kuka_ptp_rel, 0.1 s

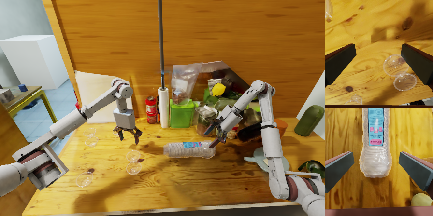R joints 152 -82 -88 -65 36 126 -77, 631 -231 89, 0 45 -89, 100 2 0, 77. L joints -146 -91 142 -75 -43 108 -35, 665 148 57, 4 -3 -100, -34 -94 1, 77. Torso joints 429. Base. Camera 109 0 623, 83 -2 -55, -2 -100 0

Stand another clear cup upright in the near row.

R: GRIP(78.2)
L: PTP_REL {A1 0.93, A2 0.04, A3 1.80, A4 -3.59, A5 -1.24, A6 1.66, A7 -3.46}
L: GRIP(78.2)
